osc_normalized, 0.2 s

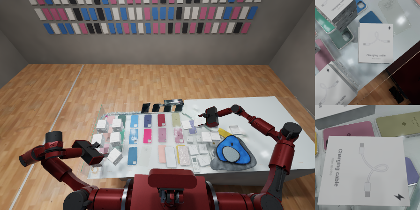R 586 -286 49, 11 68 -72, 99 -15 0, 92. L 251 399 207, 42 -29 -86, -57 -82 0, 91. Camera -65 34 1017, 65 3 -76, 3 -100 -2

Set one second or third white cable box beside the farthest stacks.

[0.003, -0.006, -0.014, -0.004, -0.004, -0.005, -0.99, 0.000, 0.000, 0.000, 0.000, 0.000, 0.000, -0.99]
